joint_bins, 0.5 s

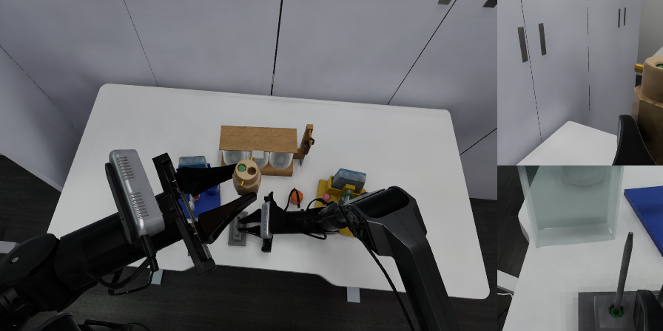R joints 29 157 -72 -67 -63 10, 287 59 42, -3 92 -38, 100 2 -3, 18. L joints -39 52 -38 61 -22 -55, 213 46 523, 52 -86 0, -85 -52 -2, 30. Camera 83 24 858, 42 4 -91, 9 -100 0

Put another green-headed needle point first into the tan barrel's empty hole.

130 131 124 130 128 129 46 128 128 128 128 128 128 0
